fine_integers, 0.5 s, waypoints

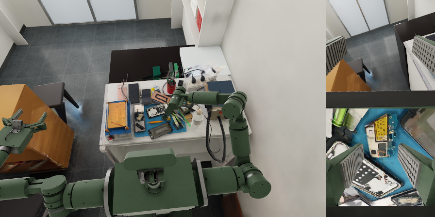R 492 -92 35, 13 22 -97, -86 52 0, 50. L 340 511 444, 94 1 -35, -10 -95 -29, 85. Camera -123 -32 1125, 53 -4 -85, -9 -100 -1
49211,-9170,3512,-14328,25353,1872,4960,33952,51121,44394,-24175,3675,-16674,8520

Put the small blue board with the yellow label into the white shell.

48719,-9557,2949,-14917,24832,1661,5150,33952,51121,44394,-24175,3675,-16674,8520
